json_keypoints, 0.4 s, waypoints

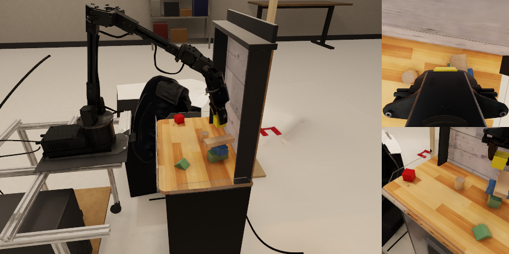R 357 -62 128, 28 2 -96, 12 -99 1, 29. Camera 165 -673 466, 15 85 -50, 99 -17 0
{"arm": {"points": [323.6, -64.9, 243.1, 354.1, -38.2, 127.5, 360.1, -86.7, 128.2]}}

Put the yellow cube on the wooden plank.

{"arm": {"points": [319.3, -88.3, 236.3, 350.0, -66.4, 120.7, 353.5, -104.7, 120.8]}}
